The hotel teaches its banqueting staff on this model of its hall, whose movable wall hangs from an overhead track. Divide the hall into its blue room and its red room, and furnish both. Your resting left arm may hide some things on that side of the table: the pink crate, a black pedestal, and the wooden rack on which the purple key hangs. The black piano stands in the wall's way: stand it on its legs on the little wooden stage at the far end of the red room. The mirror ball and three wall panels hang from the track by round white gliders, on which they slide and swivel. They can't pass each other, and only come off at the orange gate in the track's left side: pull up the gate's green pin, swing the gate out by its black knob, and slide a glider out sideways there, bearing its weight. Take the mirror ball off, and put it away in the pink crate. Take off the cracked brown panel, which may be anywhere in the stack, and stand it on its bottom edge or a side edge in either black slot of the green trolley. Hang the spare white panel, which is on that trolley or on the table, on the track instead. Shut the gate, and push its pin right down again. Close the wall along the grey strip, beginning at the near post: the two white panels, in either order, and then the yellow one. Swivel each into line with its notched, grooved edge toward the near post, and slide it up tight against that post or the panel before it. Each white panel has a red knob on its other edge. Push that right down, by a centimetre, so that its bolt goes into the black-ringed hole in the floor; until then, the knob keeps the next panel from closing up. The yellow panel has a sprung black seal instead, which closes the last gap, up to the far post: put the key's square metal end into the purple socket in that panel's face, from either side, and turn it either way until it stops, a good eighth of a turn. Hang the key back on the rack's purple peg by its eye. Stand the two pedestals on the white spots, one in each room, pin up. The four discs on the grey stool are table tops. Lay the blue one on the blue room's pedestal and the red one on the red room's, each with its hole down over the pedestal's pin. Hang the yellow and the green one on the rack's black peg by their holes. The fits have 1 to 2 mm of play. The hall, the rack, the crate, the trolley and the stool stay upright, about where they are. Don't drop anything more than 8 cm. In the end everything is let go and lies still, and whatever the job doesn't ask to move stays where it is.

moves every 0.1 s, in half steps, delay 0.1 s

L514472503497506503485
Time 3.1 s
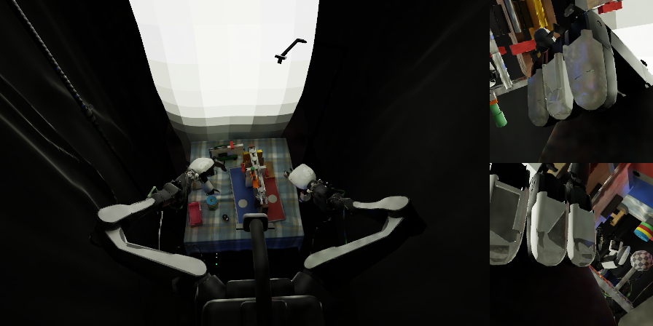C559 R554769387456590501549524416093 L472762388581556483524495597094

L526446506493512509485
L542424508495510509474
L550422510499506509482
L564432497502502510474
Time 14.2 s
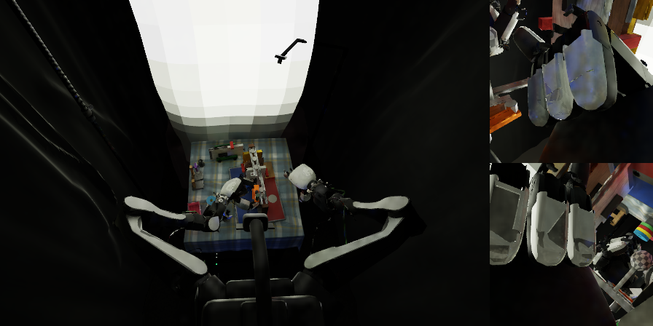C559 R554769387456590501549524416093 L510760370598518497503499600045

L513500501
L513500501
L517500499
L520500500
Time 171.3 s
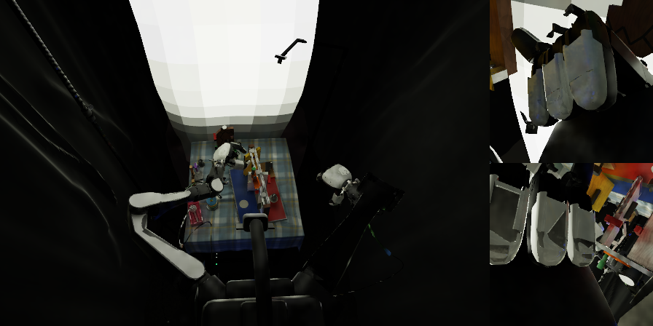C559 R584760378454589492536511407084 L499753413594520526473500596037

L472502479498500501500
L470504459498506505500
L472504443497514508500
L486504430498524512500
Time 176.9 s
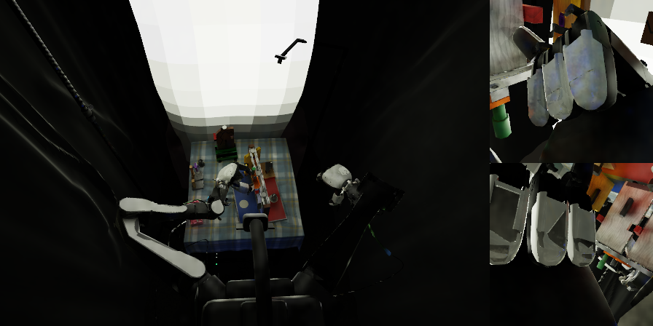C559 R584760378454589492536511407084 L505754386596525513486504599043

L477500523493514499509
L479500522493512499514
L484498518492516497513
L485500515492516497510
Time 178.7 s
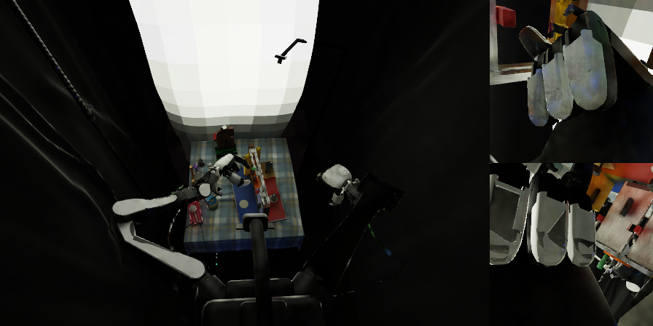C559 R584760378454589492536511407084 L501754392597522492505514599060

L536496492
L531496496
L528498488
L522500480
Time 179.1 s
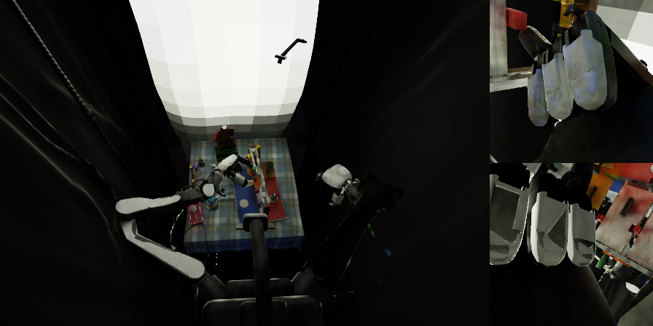C559 R584760378454589492536511407084 L505754392597522493504514599060

L519500479
L517500478
L510500487
L508498488
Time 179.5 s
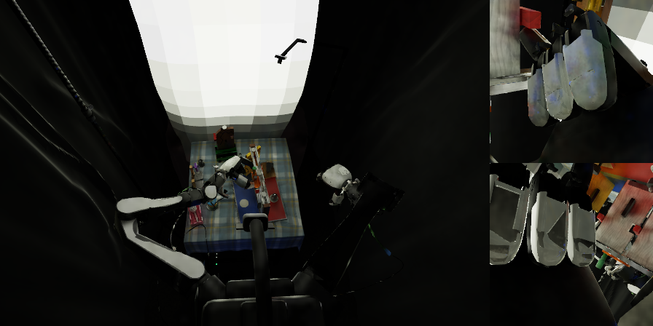C559 R584760378454589492536511407084 L508754389597520491506513599060

L508498488
L506500489
L505500491
L502500495
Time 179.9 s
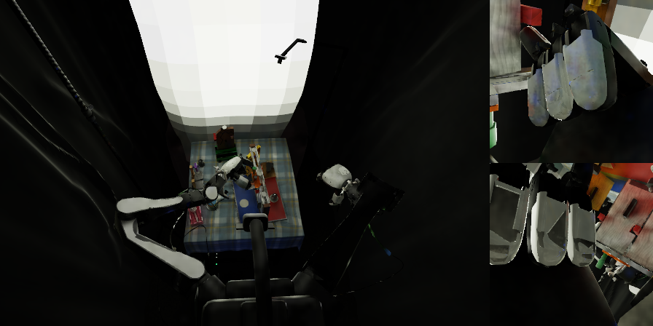C559 R584760378454589492536511407084 L508753388597520491506513599060

L502500495
L504500494
L504500494
L503500497
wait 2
L500500504
L500498511
L499498513
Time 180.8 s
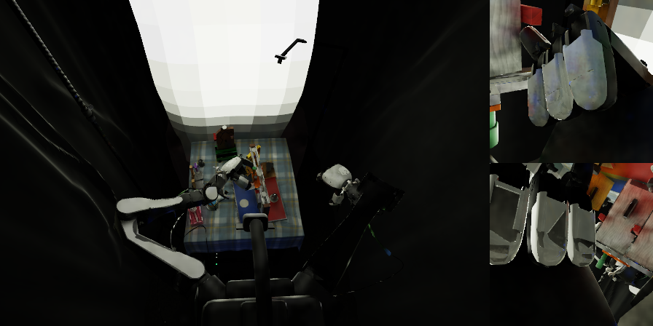C559 R584760378454589492536511407084 L508754388597520490507513599060

L502498510
L504498509
L505498507
L507498506
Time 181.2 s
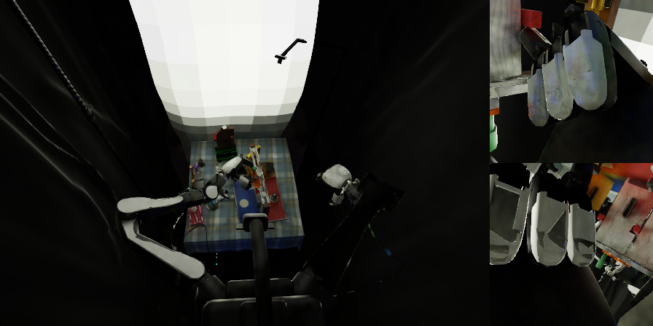C559 R584760378454589492536511407084 L509754388597521489508514599060

L505498507
L502498506
L502498504
L502498504
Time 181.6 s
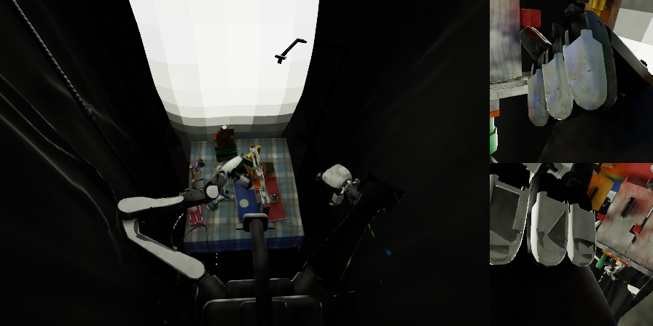C559 R584760378454589492536511407084 L509754389597521490508514599060

L502498504
L502498504
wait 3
L497500499
L497500497
L495500498
L492500497
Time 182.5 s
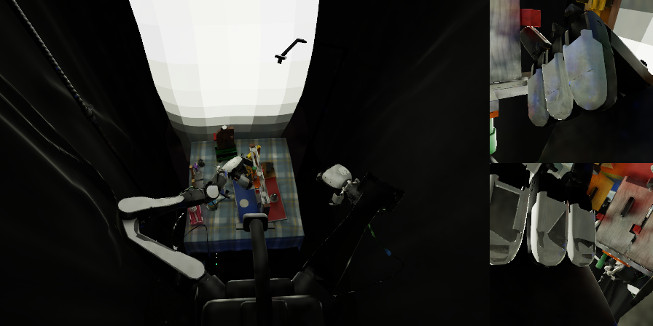C559 R584760378454589492536511407084 L509754389597521490507514599060

L488502498
L488502498
L489500505
L491498510
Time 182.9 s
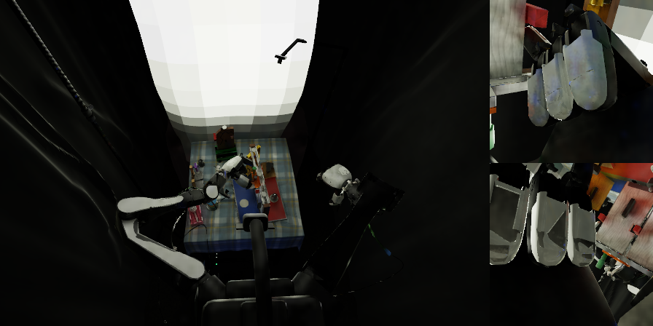C559 R584760378454589492536511407084 L509753389598520490507513599060

L493498509500498500500
L497500508
L500500504
L502500504
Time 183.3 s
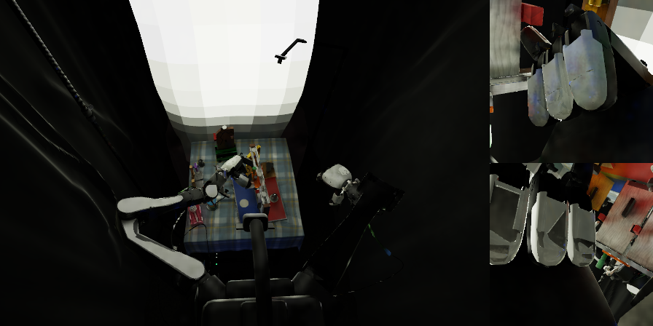C559 R584760378454589492536511407084 L509753389598520490507514599060

L503500503
L499502503
hold
L494502502
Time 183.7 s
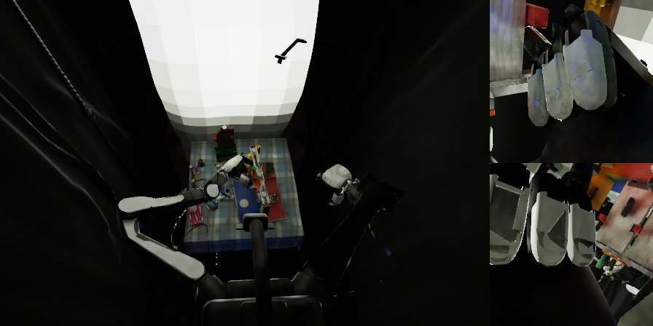C559 R584760378454589492536511407084 L510753390598519490507514599060

L494502502
L494502502
L496502502
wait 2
L498502494
L496504491
L496502491
L498502490
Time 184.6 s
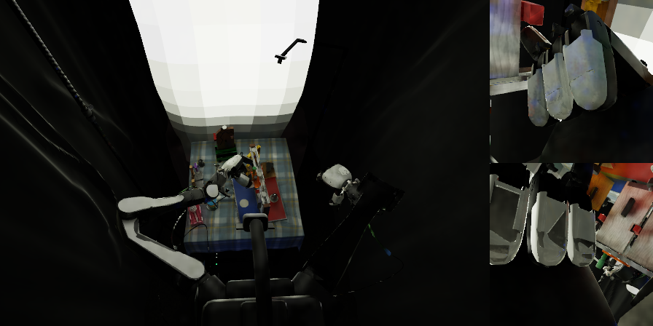C559 R584760378454589492536511407084 L509753390598520491507513599060

L501500491
L501500493
L501500493
L501500493
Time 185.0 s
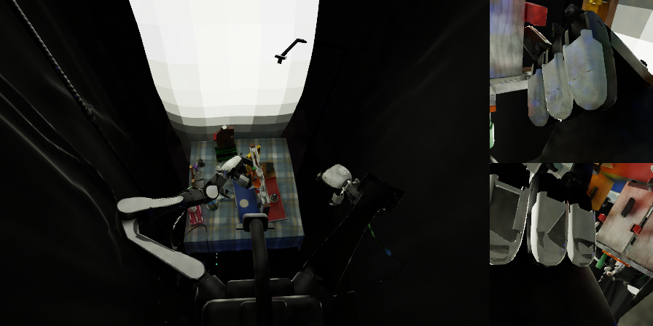C559 R584760378454589492536511407084 L509753389598520491507513599060

L504500494
L505500496
L507498495
L507498497
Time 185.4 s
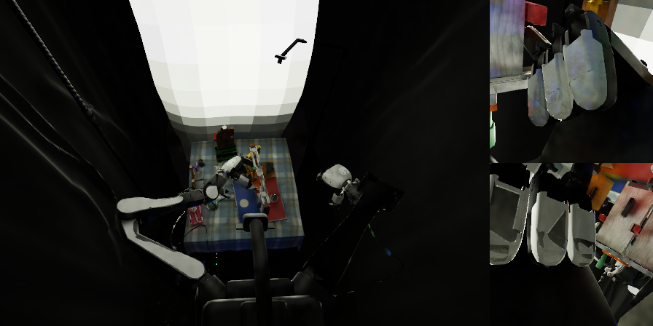C559 R584760378454589492536511407084 L509753389598520491506513599060

L507498497
L505498496
L503500497
L503500497
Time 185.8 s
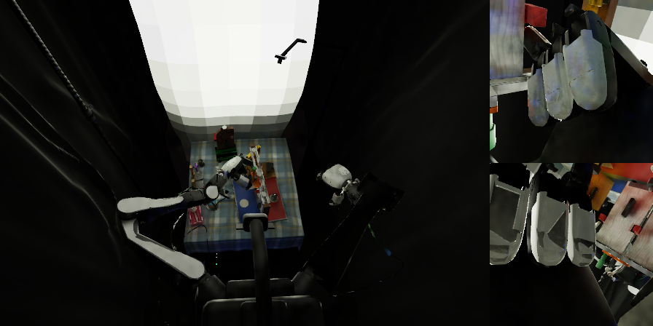C559 R584760378454589492536511407085 L509753389598520491506513599060

L503500497
L503500497
L503500497
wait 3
L501500502
L500500504500502500500
L500500504501504502500
L499500503501506502500
hold
L500500504500504500500
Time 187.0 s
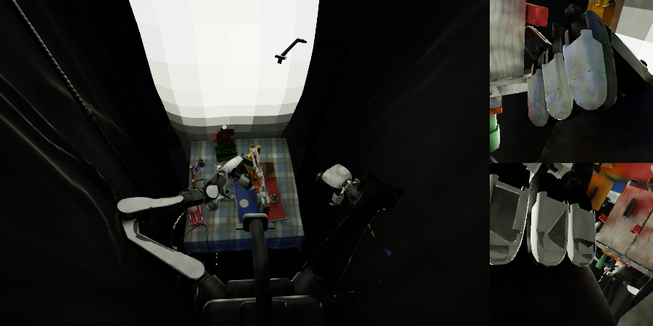C559 R584760378454589492536511407085 L510753388597521488509513599060

L500500504
L498500505
hold
hold
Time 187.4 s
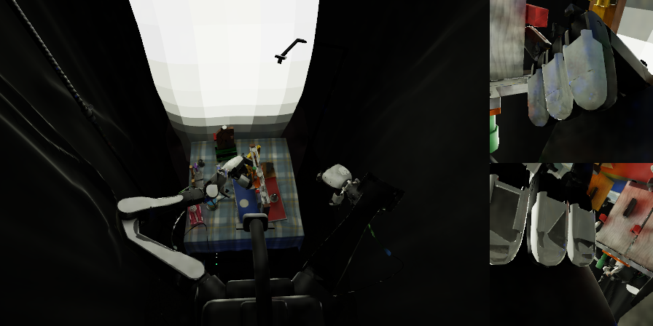C559 R584760378454589492536511407085 L510753388597521487510513599060

hold
hold
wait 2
L500502494
L500504489
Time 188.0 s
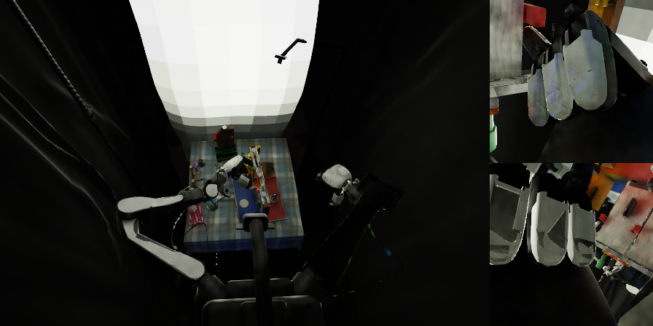C559 R584760378454589492536511407085 L509753389597521487511513599060

L501504487
L503502486
L503502486
L502502488
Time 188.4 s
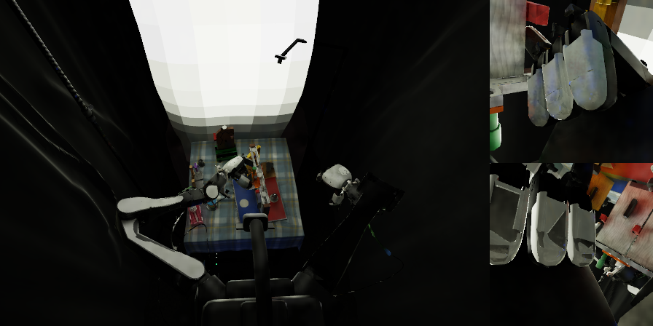C559 R584760378454589492536511407085 L510753388597520488510512599060

L501502491
L501502493
L501504493
L502502495
L502502495
L502502495
L502502495
L501502497
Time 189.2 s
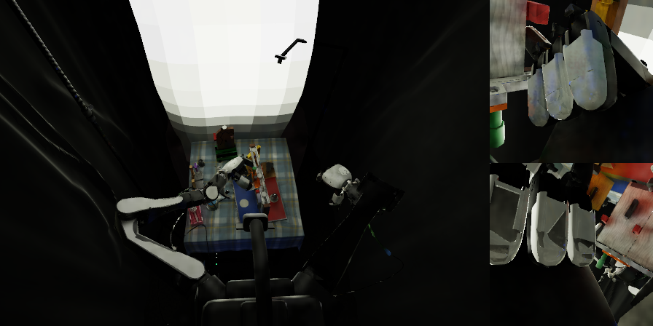C559 R584760378454589492536511407085 L510753387597520488510512599060

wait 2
L500508504498498501500
L499512509498496501500
L500518506
L501520502
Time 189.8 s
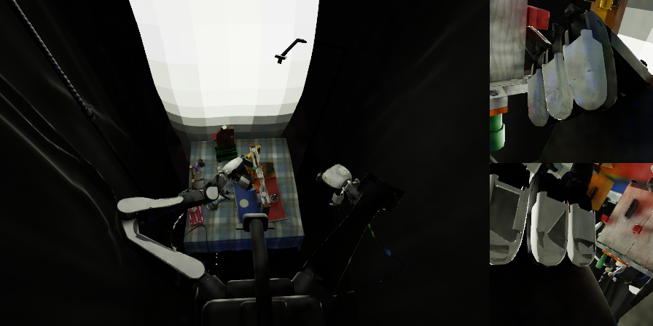C559 R584760378454589492536511407085 L510754387597520488509513599061

L501520502
L501520502
L501514502
L499510503
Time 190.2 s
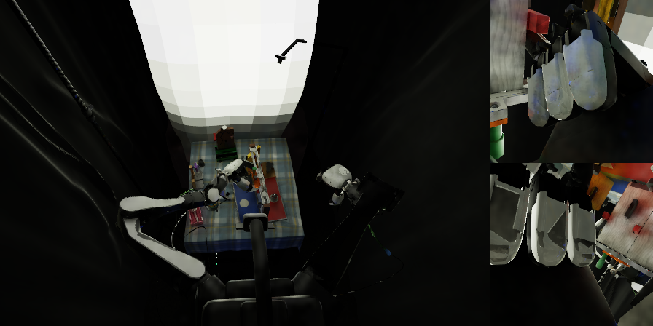C559 R584760378454589492536511407085 L510756387597519489509513599061

L500496504
L500482506
L489480505
L478484505
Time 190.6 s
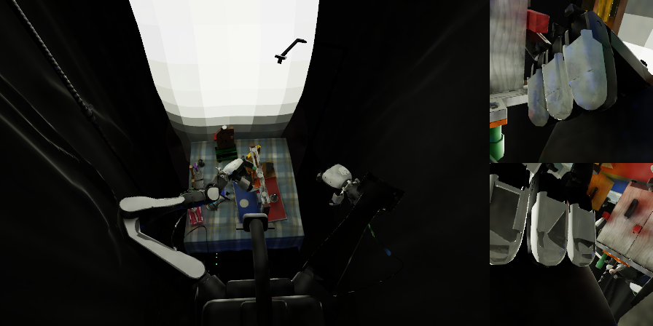C559 R584760378454589492536511407085 L510756387597521488509514599061

L473490503
L478492505
L481492506
L483494505
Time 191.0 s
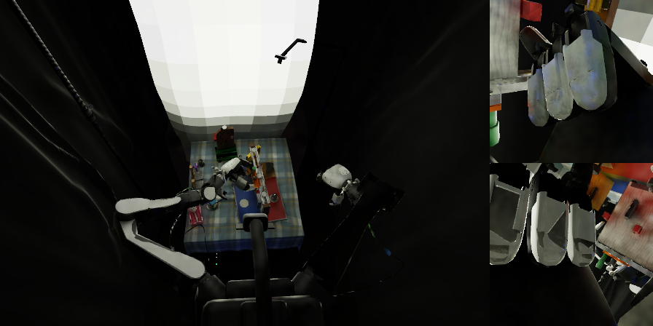C559 R584760378454589492536511407085 L507754387597520488509514599061

L480494504
L480492504
L483494505
L490494506
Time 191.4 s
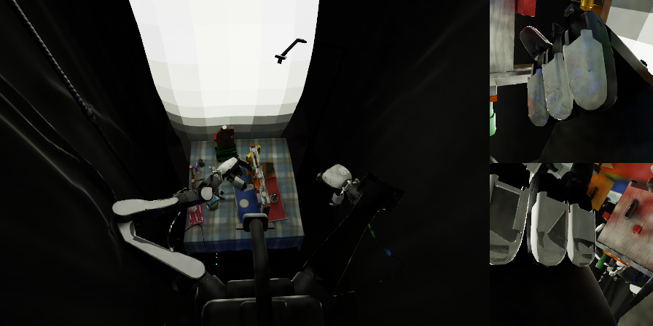C559 R584760378454589492536511407085 L504754387597520488510514599061

L495496504
L498496505
L498496505
L498496505
L498496505
L499498503
hold
L496494506500488500496
L491486510499476503500
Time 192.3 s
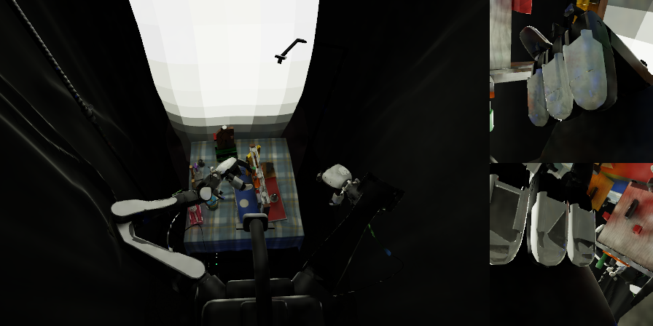C559 R584760378454589492536511407085 L503754387597521490508514599061

L493490503501468502493
L500494494503466501495
L506504493504464498491
L516506496507464495493
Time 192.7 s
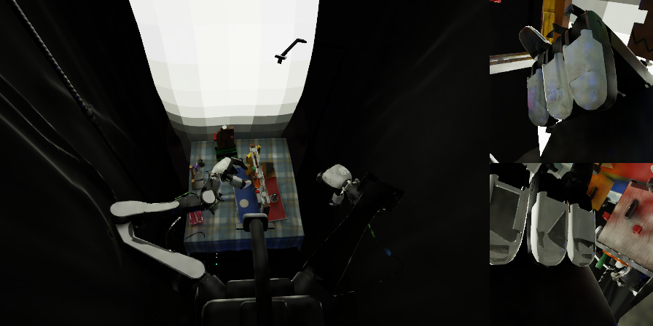C559 R584760378454589492536511407085 L499752390596523513484512598057

L515516511508464492489
L513522525509464490492
L503516538510470492485
L495508541508476494488
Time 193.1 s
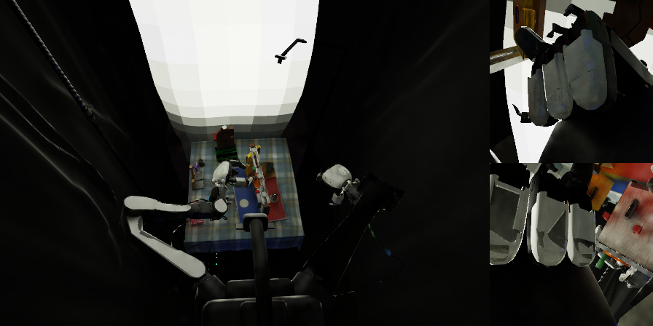C559 R584760378454589492536511407085 L500754394591516538460508591045

L494500537507482495492
L491498534506486498500
L494498522504492498500
L499500518504494498492
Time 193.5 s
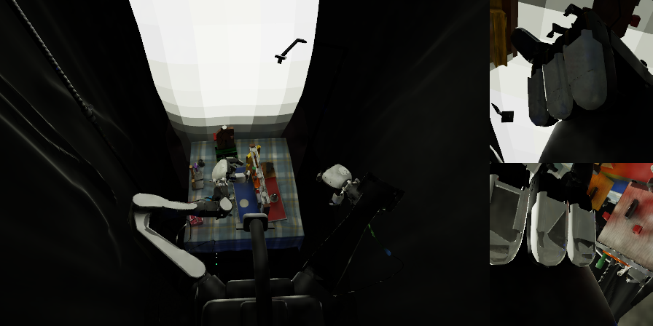C559 R584760378454589492536511407085 L497755400586513549450506586036

L498500516506494500492
L499500518507494501494
L498500516505494502500
L498502516503494501500
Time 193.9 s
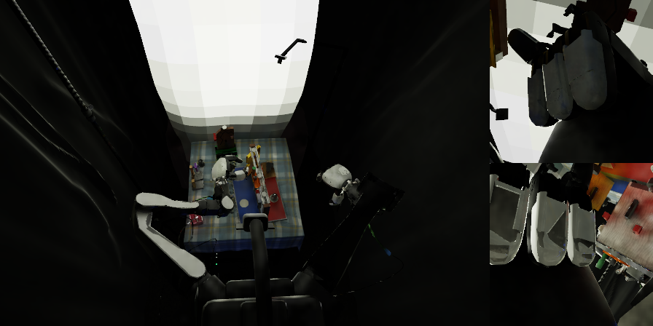C559 R584760378454589492536511407085 L497754403584511553446503584029

L497502514504496500500
L498500512504496500500
L499500507
hold
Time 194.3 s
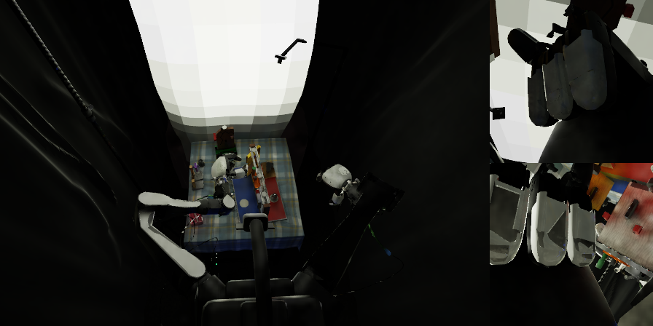C559 R584760378454589492536511407085 L496754406582510556444500583029

hold
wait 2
L508502503500492500500
L514502507500484500500
L528502510500486500500
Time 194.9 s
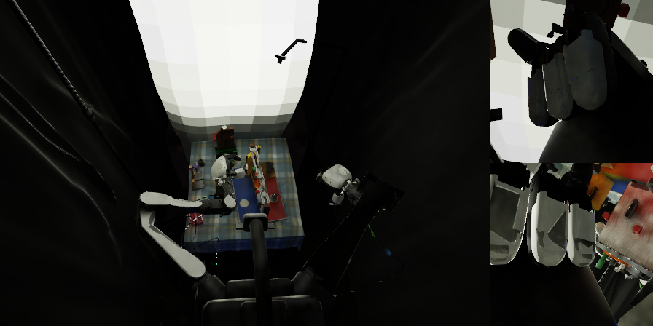C559 R584760378454589492536511407085 L495755407580510560440500580029

L535500511501492497500
L527500508
L518502508
L515502509
